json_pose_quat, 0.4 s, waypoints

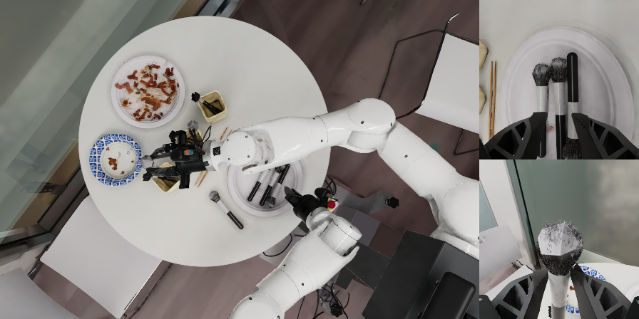R 678 54 304, 77 56 -30, 55 -82 -11, 18. L 300 -75 90, 56 -23 -79, -82 -2 -58, 22. Camera 457 -30 1112, 3 -5 -100, -87 -49 0
{"right": {"position": [0.678, 0.054, 0.304], "rotation": [0.214, -0.781, -0.205, -0.550], "gripper": 0.018}, "left": {"position": [0.300, -0.075, 0.090], "rotation": [0.132, -0.651, 0.688, -0.294], "gripper": 0.022}}

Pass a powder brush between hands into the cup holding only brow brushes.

{"right": {"position": [0.679, 0.052, 0.229], "rotation": [0.212, -0.781, -0.204, -0.551], "gripper": 0.000}, "left": {"position": [0.314, -0.079, 0.043], "rotation": [0.129, -0.654, 0.685, -0.292], "gripper": 0.021}}
